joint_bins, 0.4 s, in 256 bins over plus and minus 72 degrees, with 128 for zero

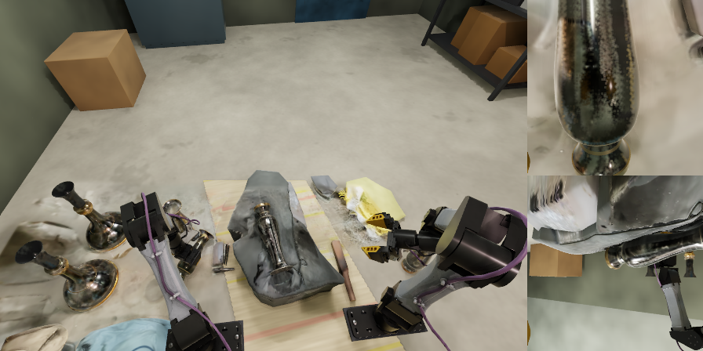R joints -44 97 41 -56 -57 62, 225 -273 386, 44 75 -50, -87 49 -3, 91. L joints 24 149 76 -20 2 53, 331 394 124, -4 -5 -100, -49 -87 6, 92. Camera -86 77 1118, 64 -4 -77, -10 -99 -3

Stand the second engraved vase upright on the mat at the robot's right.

128 128 128 128 128 128 255 128 148 139 137 128 128 255
